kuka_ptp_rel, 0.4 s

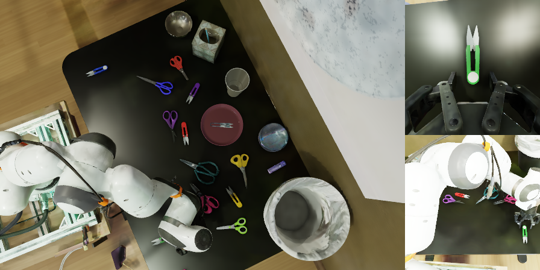R joints -13 52 -33 -107 15 132 131, 334 -419 18, -41 2 -91, 5 100 0, 57. Camera 559 -240 1414, 4 12 -99, 93 -37 -1

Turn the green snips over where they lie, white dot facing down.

PTP_REL {A1 0.03, A2 0.12, A3 -0.01, A4 0.09, A5 0.09, A6 -0.01, A7 -0.02}
GRIP(52.0)
